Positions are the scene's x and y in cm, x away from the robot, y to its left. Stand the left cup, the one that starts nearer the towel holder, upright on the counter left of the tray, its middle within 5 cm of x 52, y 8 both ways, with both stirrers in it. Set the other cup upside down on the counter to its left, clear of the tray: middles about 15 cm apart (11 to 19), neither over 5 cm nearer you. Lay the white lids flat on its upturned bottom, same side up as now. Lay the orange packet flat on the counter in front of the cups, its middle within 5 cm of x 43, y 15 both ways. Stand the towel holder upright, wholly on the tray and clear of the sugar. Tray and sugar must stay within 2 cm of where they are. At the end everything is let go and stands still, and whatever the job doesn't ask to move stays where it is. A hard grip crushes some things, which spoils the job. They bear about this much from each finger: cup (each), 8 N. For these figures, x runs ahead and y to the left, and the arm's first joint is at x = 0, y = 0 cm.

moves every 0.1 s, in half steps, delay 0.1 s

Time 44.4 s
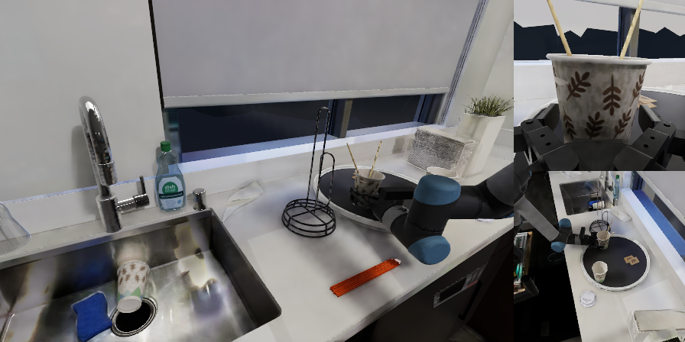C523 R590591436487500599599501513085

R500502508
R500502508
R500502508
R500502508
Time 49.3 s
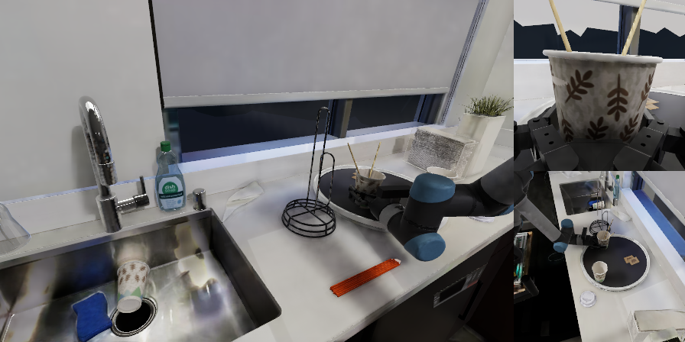C523 R589592439487500599599500513074

hold
hold
hold
hold
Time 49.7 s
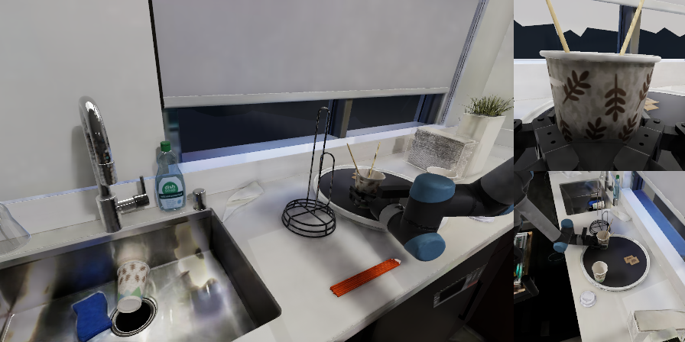C523 R589592439487500599599500513067

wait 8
R500478500
R500456500
R503424494
R504396490
R509380475
R512370465
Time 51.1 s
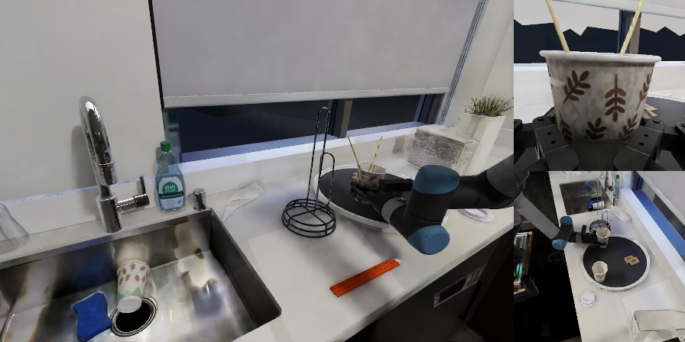C523 R589585438487501599599500513067

R516372455
R517378448
R515408457
R511438470
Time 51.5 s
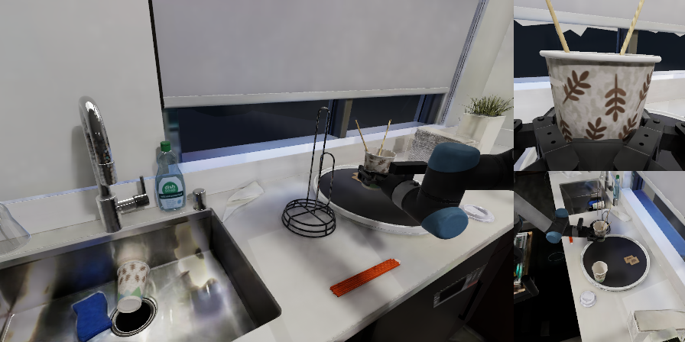C523 R591570433487501599599500513067

R508462483
R505480491
R503488497
R503492500
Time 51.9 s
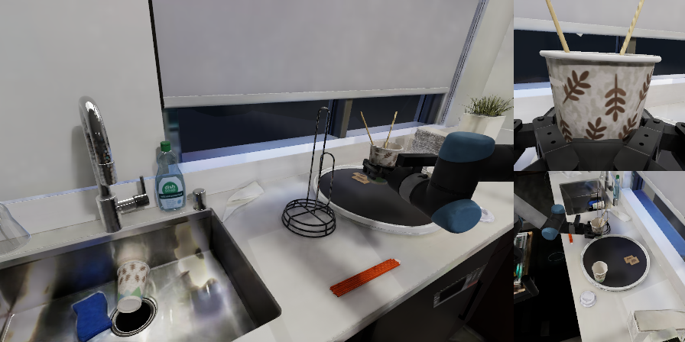C523 R592565430487500599599500513067

R503494500
R501496501
hold
hold
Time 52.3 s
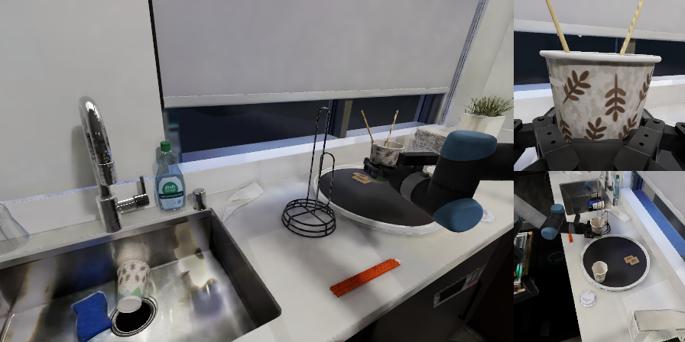C523 R592564430487500599599500513067

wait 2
R482518481499500501500
R441562428493500502500
R399616355489500501500
R374658284484500499500
R396634311487500499500
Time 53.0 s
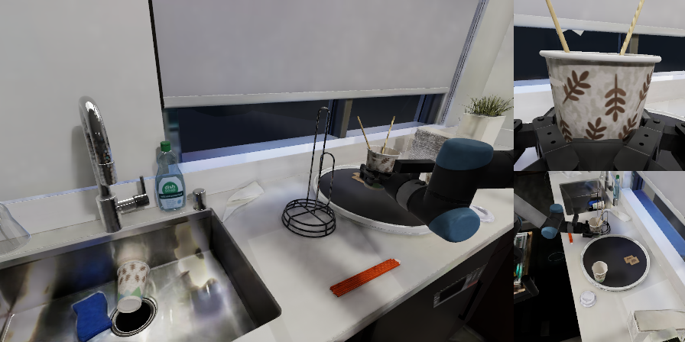C523 R586570423487502599599500513067

R410632292489500498500
R440604322490500496500
R461576367493500499500
R479548413
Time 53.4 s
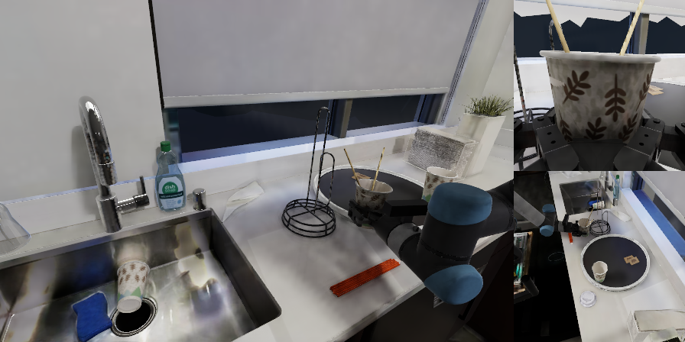C523 R574586399487507599599500513067

R489528452
R495516476
R498510487
R498506493
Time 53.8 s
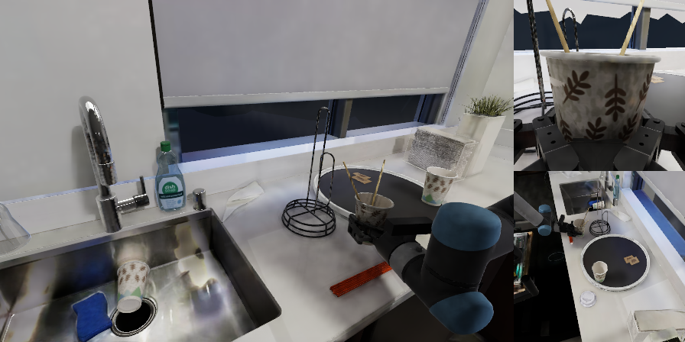C523 R572590391487508599599501513067

R498504496
hold
hold
hold
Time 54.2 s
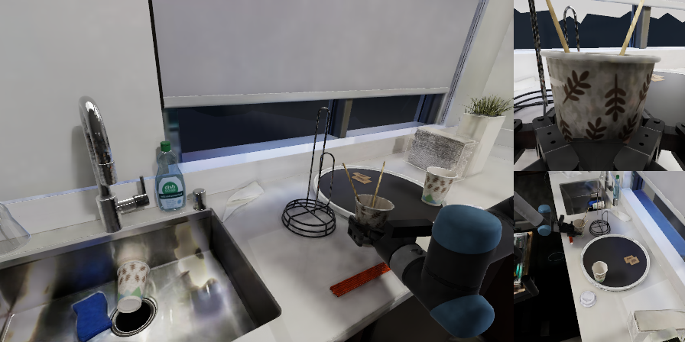C523 R572591390487509599599501513067

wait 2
R501504501
R501508501
R501512501
R501514501
R501516501
R500514500
R500514500
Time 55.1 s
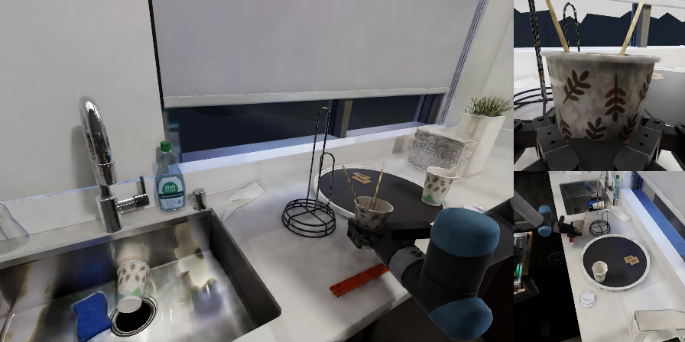C523 R572592390487509599599501513067

R500512500
R500512500
R500510500
R501510499
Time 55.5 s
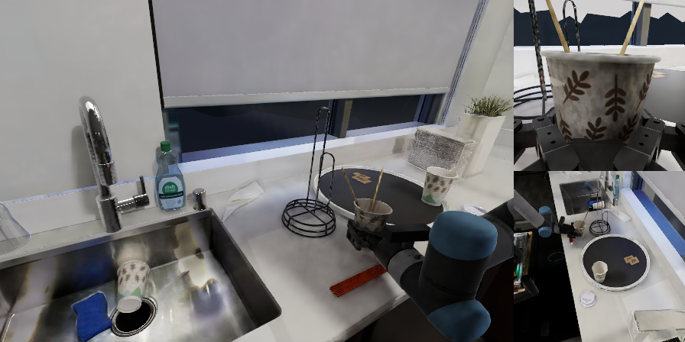C523 R572594391487509599599501513067

R501508499
R501508499
R500508500
R500508500
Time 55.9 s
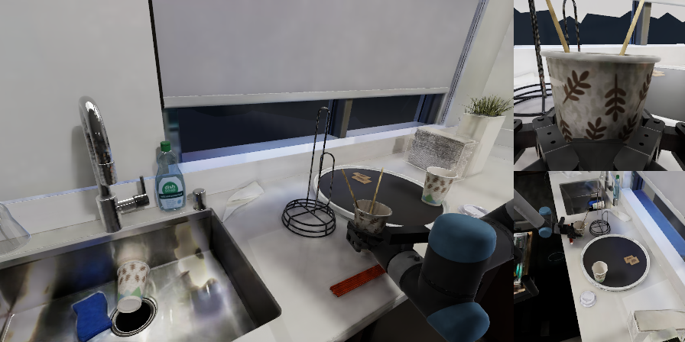C523 R572595390487509599599501513067

R500510500
R500510500
R500510500
R501508499
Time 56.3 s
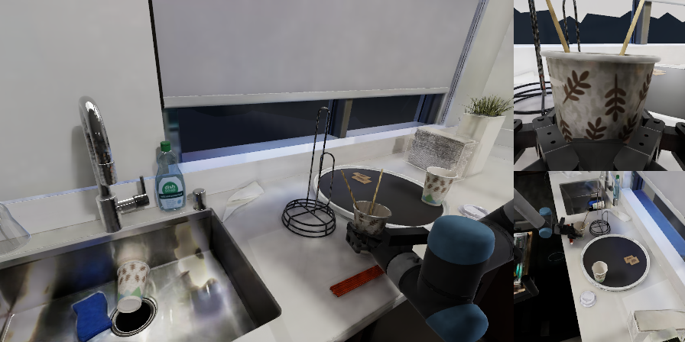C523 R572596391487509599599501513067

R501506499
hold
hold
hold
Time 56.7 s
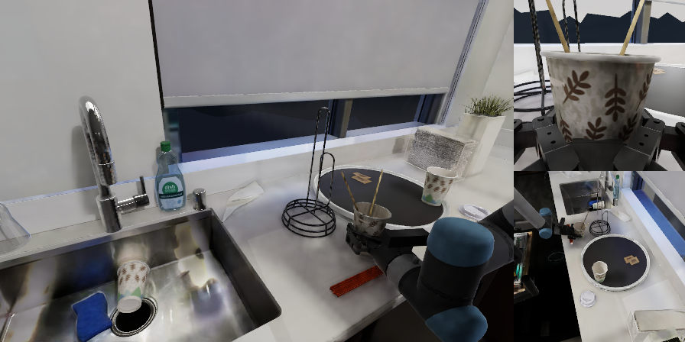C523 R572597390487509599599501513067

hold
hold
R500500500500500500518
R500500500500500500518
R500500500500500500518
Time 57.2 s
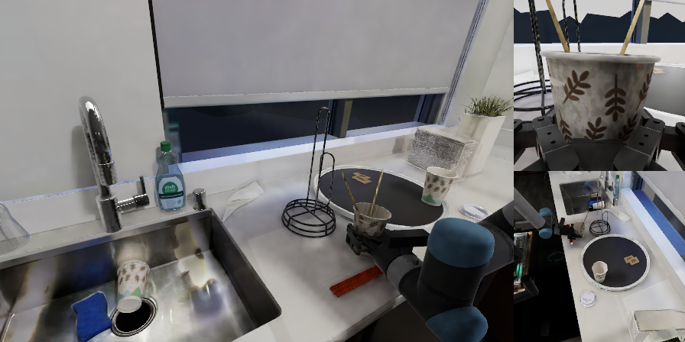C523 R572597390487509599599501513067

R500500500500500500518
R500500500500500500510
R500500500
hold
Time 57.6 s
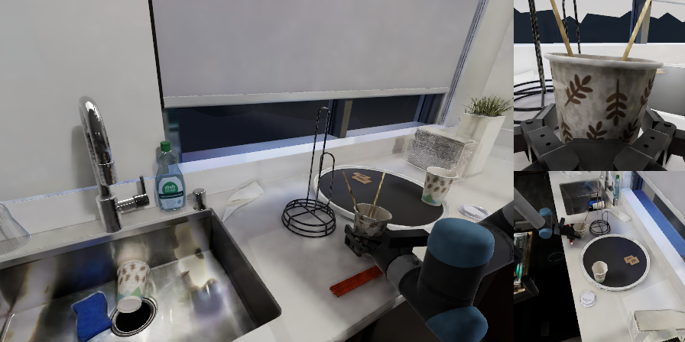C523 R572597390487509599599501513085

R499500501
hold
R500500500
R500498500
R500498500
R501494490
R503490479
R504486469
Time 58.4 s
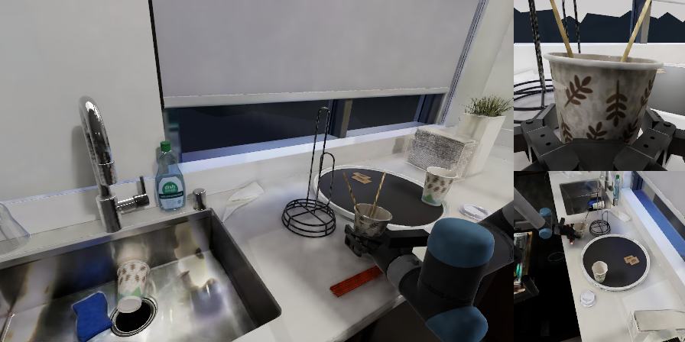C523 R572597390487509599599501513085

R506484460
R505484462
R508464437
R513442414
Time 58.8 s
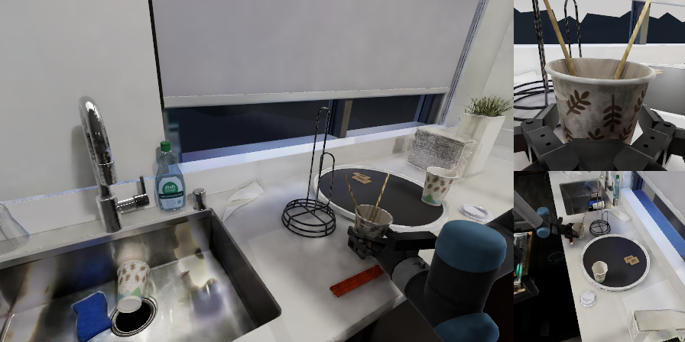C523 R573595386487509599599500513085

R518444417494500497500
R526452426491500498500
R531466442486500498500
R534476453483500498500
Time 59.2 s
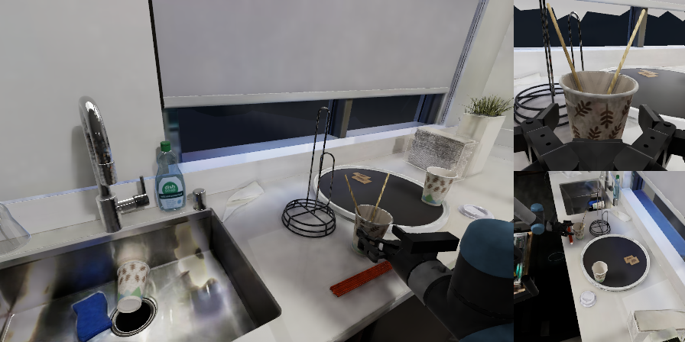C523 R575589377487511599599500513085

R535482459483500498500
R535484464483500498500
R528488472486500498500
R530492473484500499500
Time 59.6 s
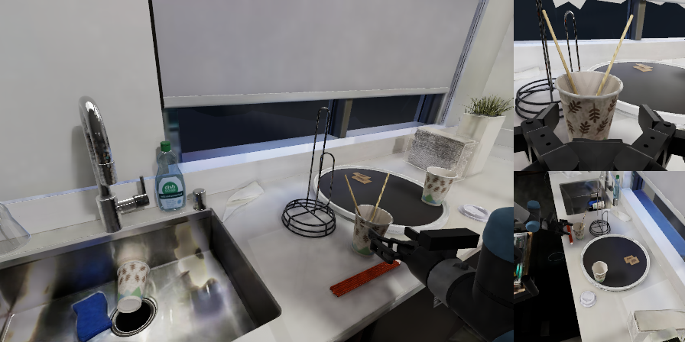C523 R579586372487518598599500513085

R531494474483500498500
R537494474480500498500
R540496471480500498500
R542496471479500497500
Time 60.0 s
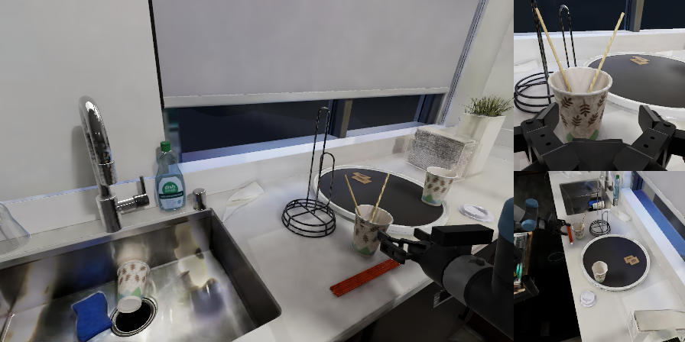C523 R583585369487524596599500513085

R540496471479500497500
R540496471479500497500
R540496471479500497500
R541496472480500498500
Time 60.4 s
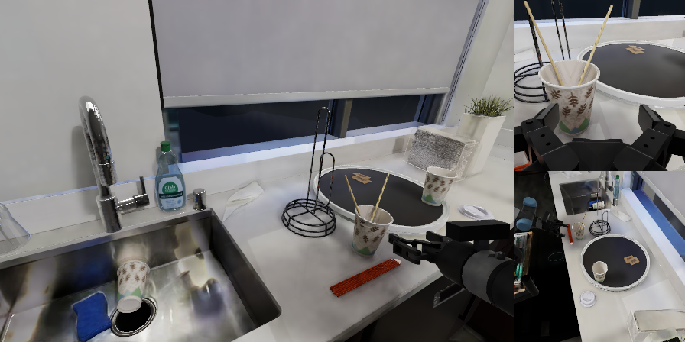C523 R587585366488533594599500513085

R538496475480500498500
R536494476482500500500
R531496477483500498500
R529496480484500499500
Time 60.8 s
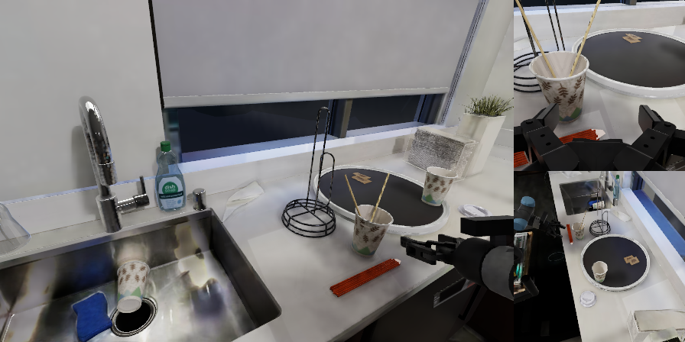C523 R592585363488541590599500513085

R523496483487500499500
R521496486489500498500
R519496488490500499500
R519496488490500499500
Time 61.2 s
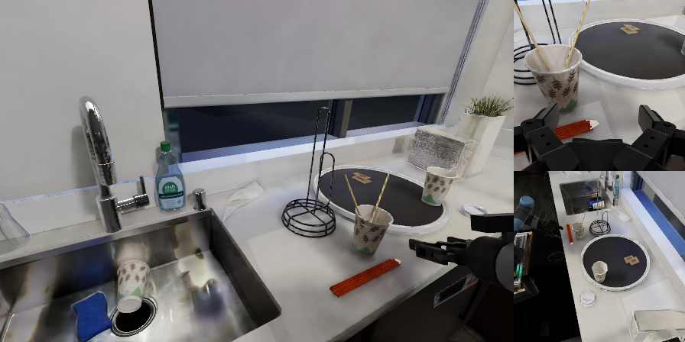C523 R595585360488547588599500513085

R518496489490500499500
R517496491493500499500
R515494492493500499500
R514496494493500499500
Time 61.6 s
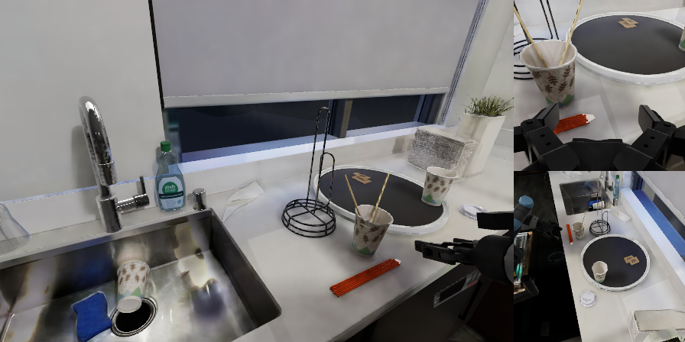C523 R597584359489551586599500513085

R512496492
R511496494
R511496494496500499500
R510496495
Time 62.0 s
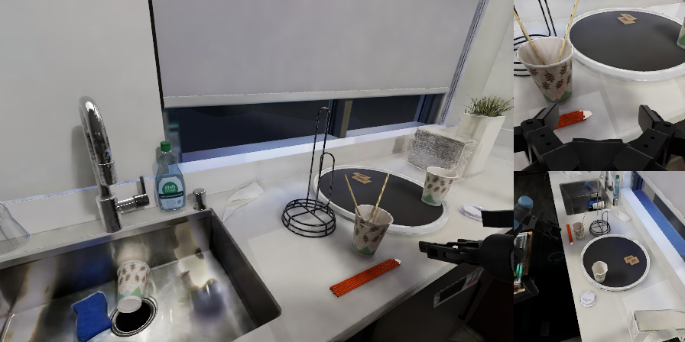C523 R599584358489553584599500513085

R508498494
R507498495496500499500
R507498495
R507498495
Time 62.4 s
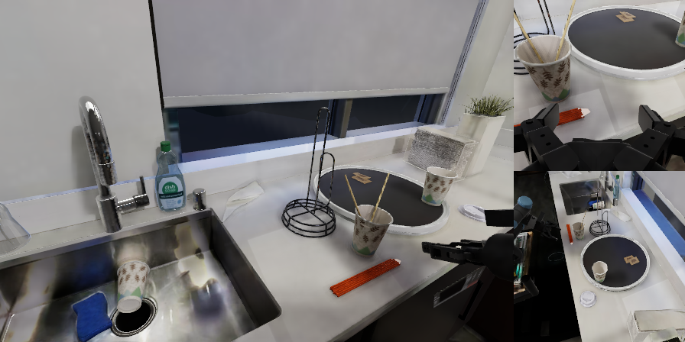C523 R600584357489554583599500513085

R508496497496500499500
R508496497
R508496497
R507498495497500500500
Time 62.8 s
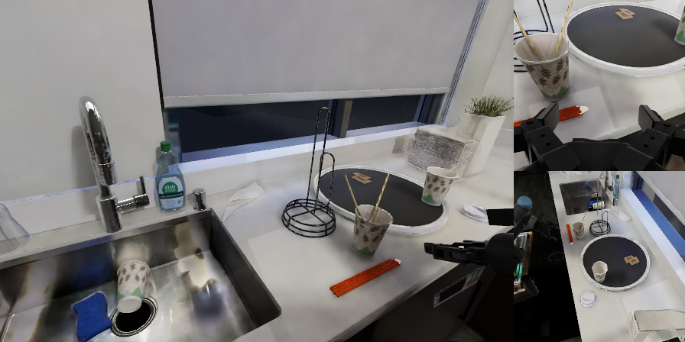C523 R601584357489556582599500513085

R507498495
R506498497497500500500
R504498498
hold
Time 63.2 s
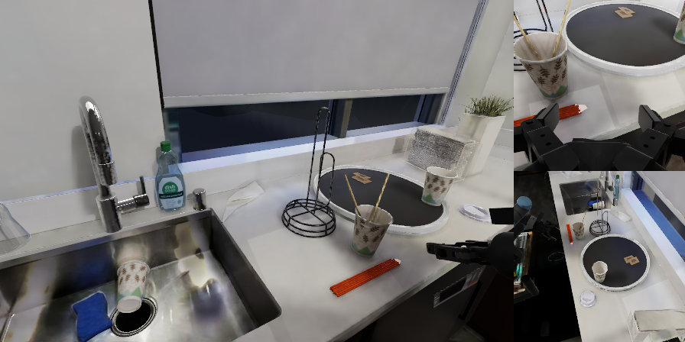C523 R602584356489557582599500513085

hold
hold
hold
hold
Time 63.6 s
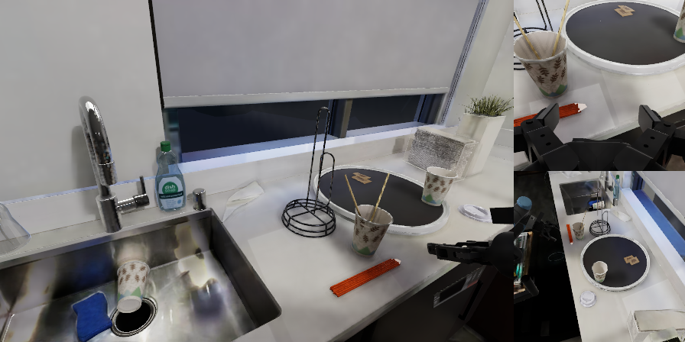C523 R602584356489557581599500513085

R502498507
R504496525504502501500
R511494553509504505500
R523492588516504506500
R534488623523506510500
R550488653529508510500
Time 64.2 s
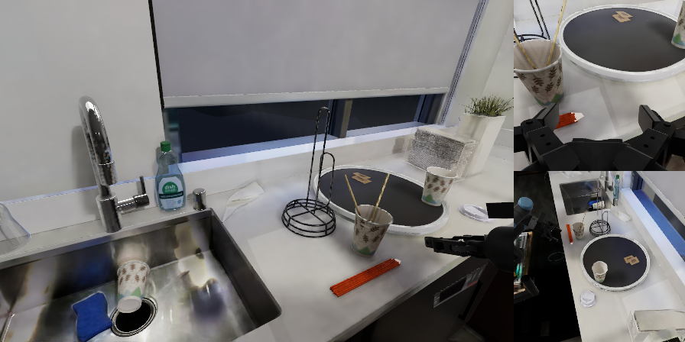C523 R603583362489554583599501512085

R567488679535508512500
R585490695539510511500
R604494704542510511500
R621500704544508508500
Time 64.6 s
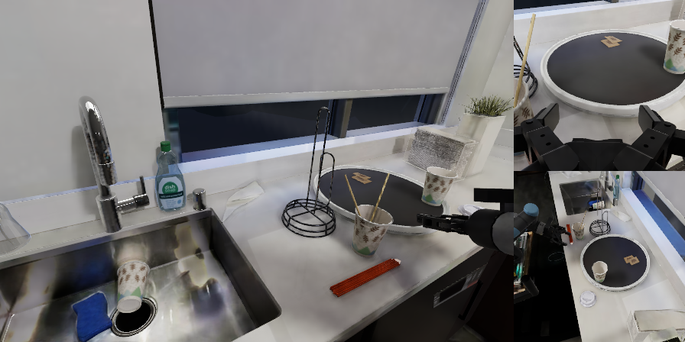C523 R610581382490542590600504509085

R637508697544508505500
R647516684544506502500
R653522665543506501500
R655530645540506498500
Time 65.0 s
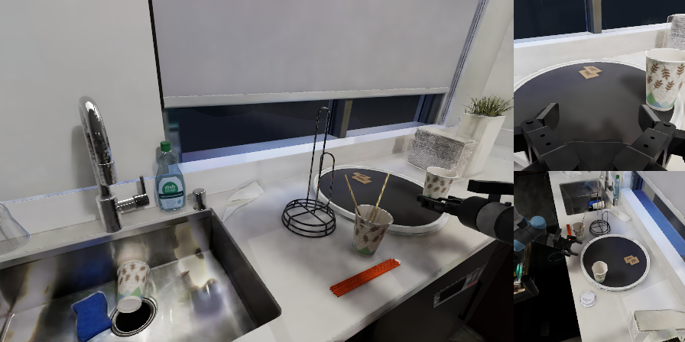C523 R626581406493524597600505506085

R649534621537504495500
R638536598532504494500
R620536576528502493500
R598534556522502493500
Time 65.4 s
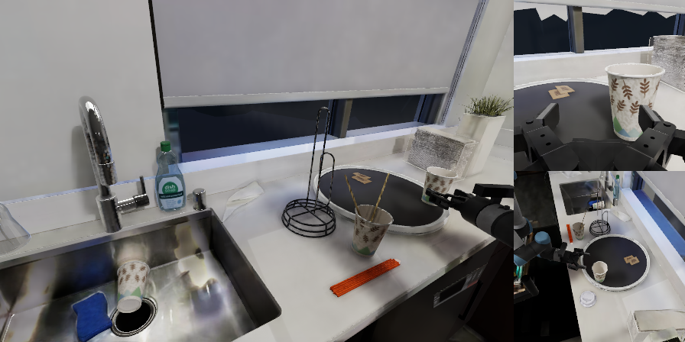C523 R644585422495509599600503505085

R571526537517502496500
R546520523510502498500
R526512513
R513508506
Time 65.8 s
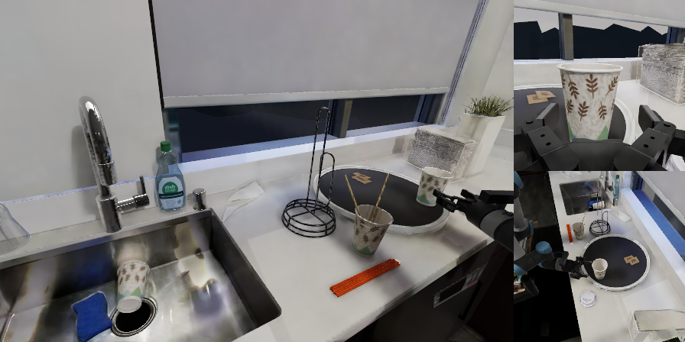C523 R653588428496501600600500504085

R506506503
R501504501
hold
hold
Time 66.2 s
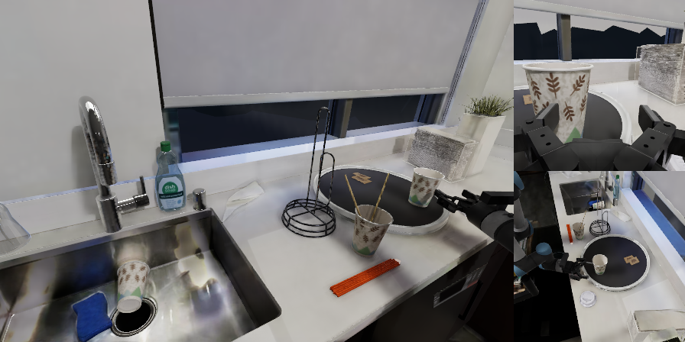C523 R655588428496500600600500504085

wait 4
R471500496
R423500484
R398500475
R410498478
R435498482
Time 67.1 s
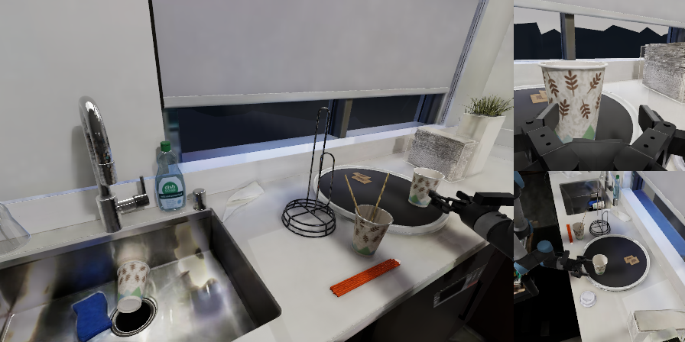C523 R648589427496500600600501504085

R463498488
R481498494
R490498496
R494498497
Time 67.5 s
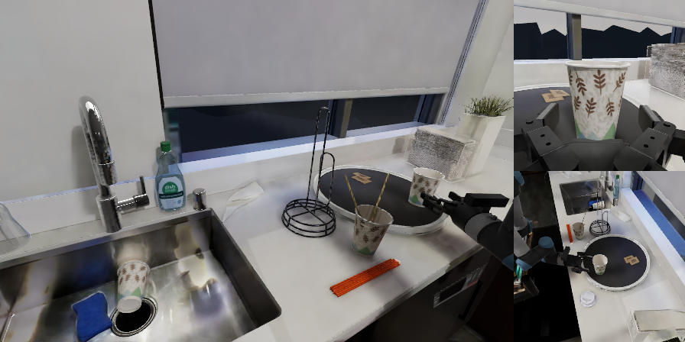C523 R642589426496501600600501504085

R497498497
hold
hold
hold
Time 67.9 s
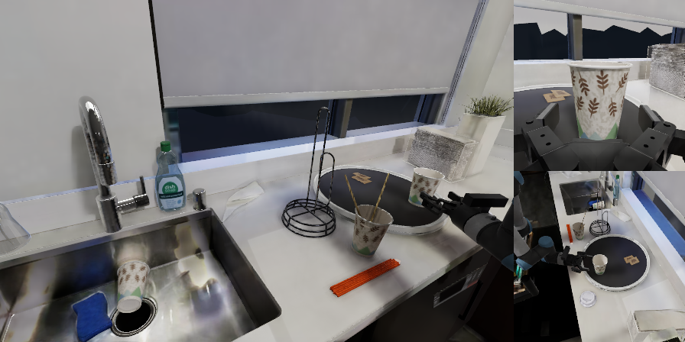C523 R642588425496500600600500504085

hold
R502502513
R501504525
R500506535
R499508543
R498510547
R498510547
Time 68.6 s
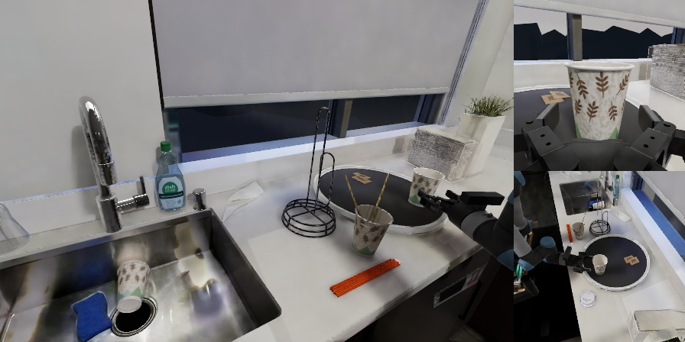C523 R642589429496500600600500504085

R498510544
R499508534
R499508531
R499508528
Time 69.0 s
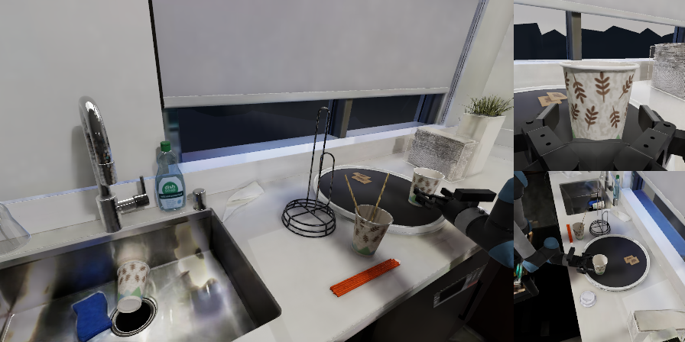C523 R641589434496500600600500504085

R500508527
R500508527
R498508526
R500508524
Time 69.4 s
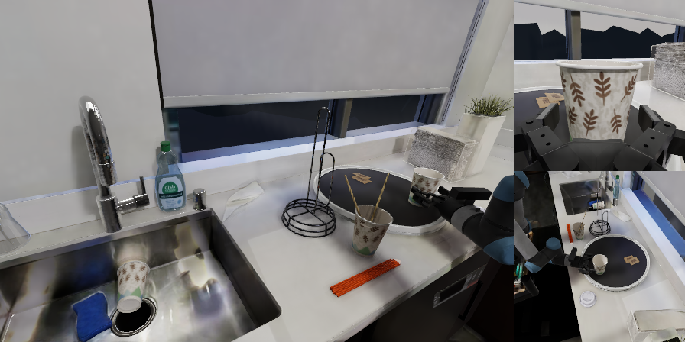C523 R641590437496500600600500504085

R498508523
R500506521
R500506518
R501506517
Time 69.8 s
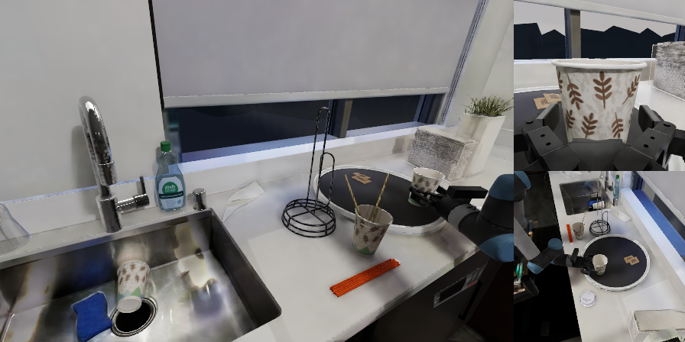C523 R641590439496500600600500504085

R499506516
R501506514
R499506513
R499506513
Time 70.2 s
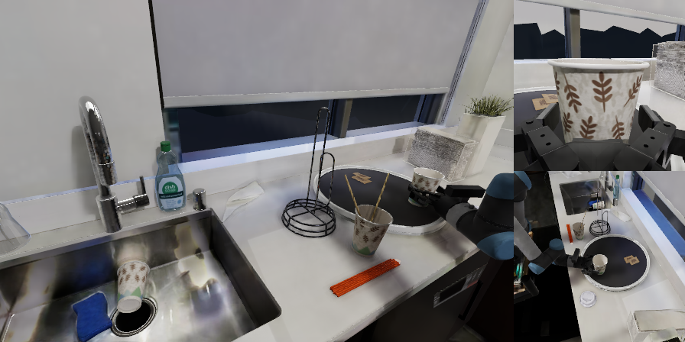C523 R641590441496500600600500504085

R499506510
R499506510
R499506510
R499506510
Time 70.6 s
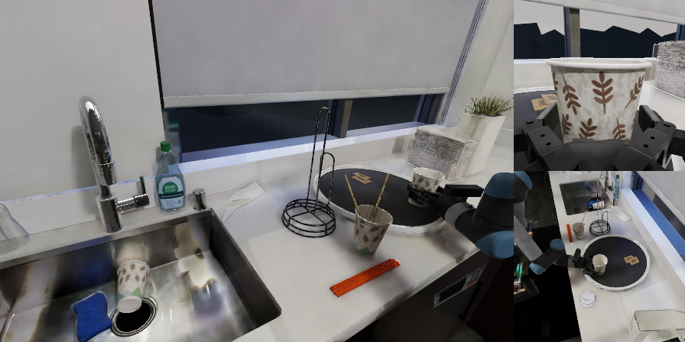C523 R641591442496500600600500504085

R499506510
R499506510
R501506511
R501506511
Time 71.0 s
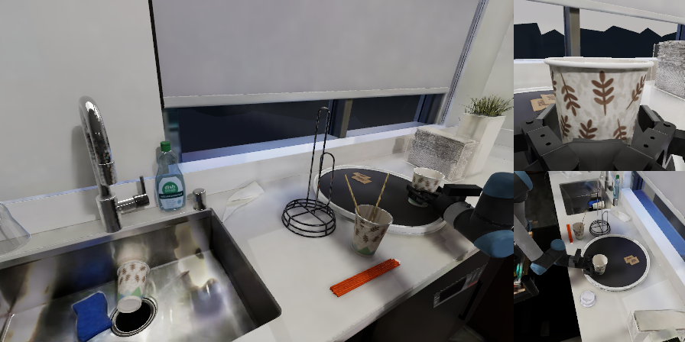C523 R641591443496500600600500504085

R499506510
R500504508
R500504506
R499504504
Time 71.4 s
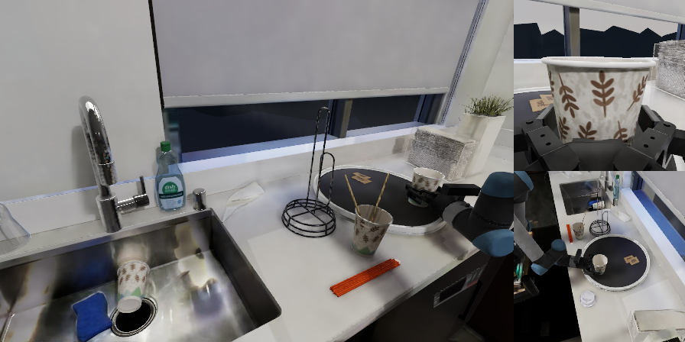C523 R641591444496500600600500504085

R500504503
R500504503
R500504503
hold
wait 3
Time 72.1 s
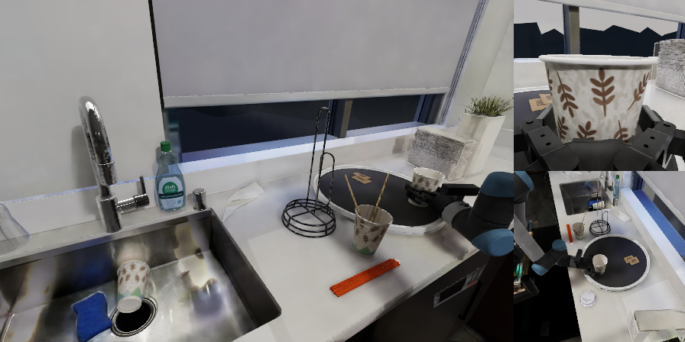C523 R641592445496500600600500504085

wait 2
R499500499500500500484
R499500499500500500484
R499500499500500500484
hold
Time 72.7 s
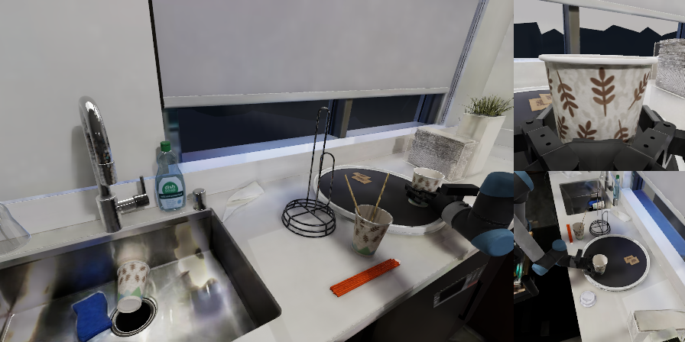C523 R641592445496500600600500504081

R501500499500500500492
hold
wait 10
R500470500
R499442499
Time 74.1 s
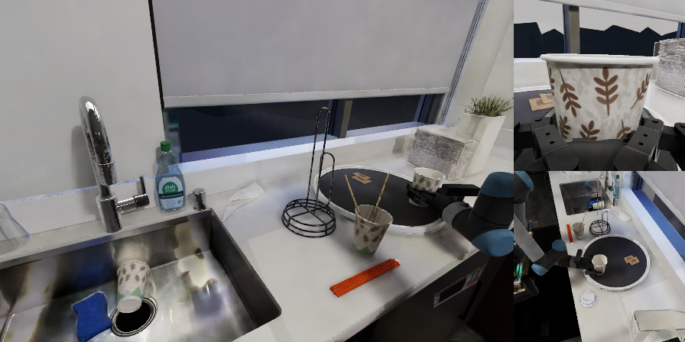C523 R641592444496501600600500504069

R499402489
R499372477
R499354456
R498346439
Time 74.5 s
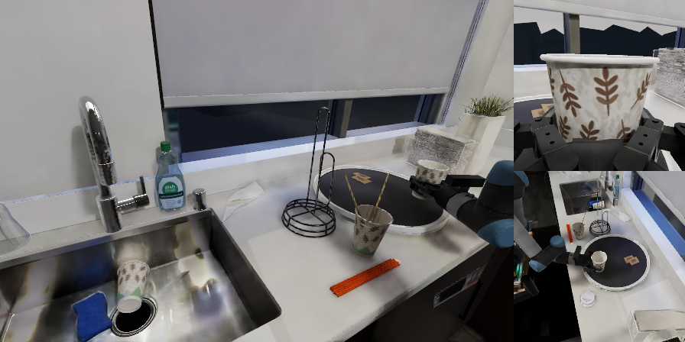C523 R641582443496501600600501504069

R498346425
R497346417
R497352414
R499358415
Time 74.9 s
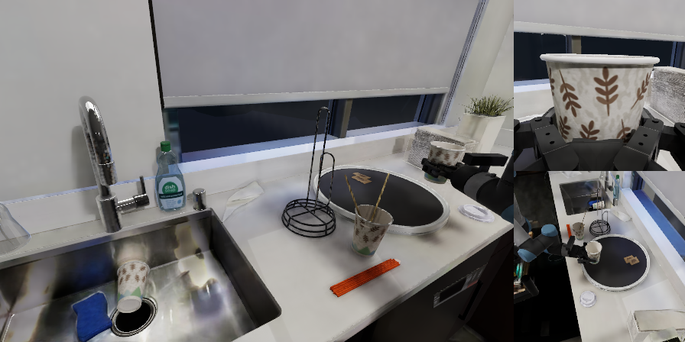C523 R641563435496501600600500504069

R498396436
R498430458
R497462476
R498482487
